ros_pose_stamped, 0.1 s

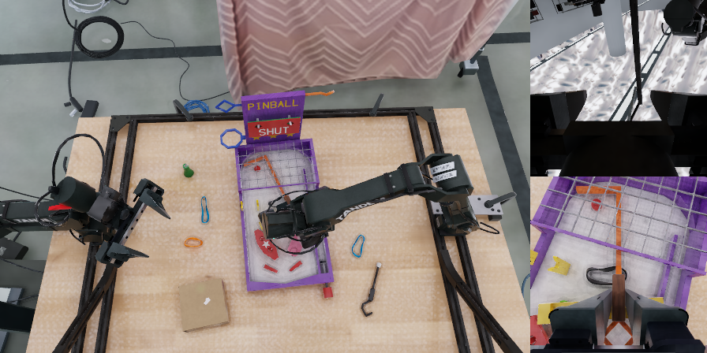R 48 -35 71, 54 19 -82, 37 -93 3, 14. L -84 249 264, -49 -82 29, 87 -47 15, 80. Camera -312 22 997, 43 1 -90, -2 -100 -2
right_pose: {position: {x: 0.0484, y: -0.0345, z: 0.0708}, orientation: {x: -0.935, y: -0.184, z: -0.300, w: 0.045}}
right_gripper: {position: 0.0138}
left_pose: {position: {x: -0.0844, y: 0.2491, z: 0.2636}, orientation: {x: 0.540, y: 0.251, z: -0.665, w: 0.451}}
left_gripper: {position: 0.0798}

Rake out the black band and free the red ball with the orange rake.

right_pose: {position: {x: 0.0354, y: -0.0406, z: 0.0720}, orientation: {x: -0.940, y: -0.187, z: -0.282, w: 0.038}}
right_gripper: {position: 0.0000}
left_pose: {position: {x: -0.0843, y: 0.2491, z: 0.2635}, orientation: {x: 0.540, y: 0.252, z: -0.665, w: 0.451}}
